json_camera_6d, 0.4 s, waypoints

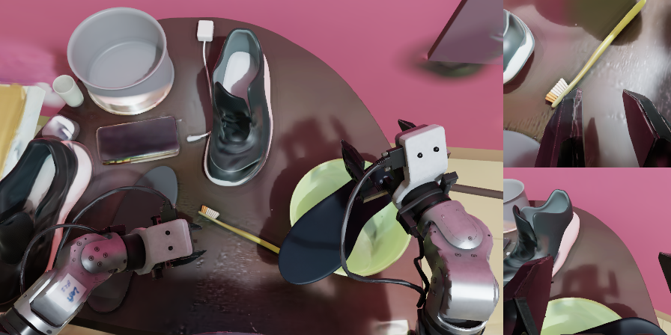R 164 -41 573, -34 -71 61, 93 -34 12, 79. L -83 112 662, 72 -3 70, 23 95 -20, 30. Camera 729, 0 -35 -94
{"right": {"position": [0.164, -0.041, 0.573], "rotation": [-0.118, -0.614, -0.780, 0.933, -0.338, 0.124], "gripper": 0.079}, "left": {"position": [-0.083, 0.112, 0.662], "rotation": [0.658, -0.305, -0.689, 0.230, 0.952, -0.201], "gripper": 0.030}}

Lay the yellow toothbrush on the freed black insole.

{"right": {"position": [0.229, -0.012, 0.556], "rotation": [-0.105, -0.603, -0.791, 0.938, -0.324, 0.123], "gripper": 0.080}, "left": {"position": [-0.027, 0.106, 0.674], "rotation": [0.701, -0.009, -0.713, -0.192, 0.961, -0.201], "gripper": 0.030}}
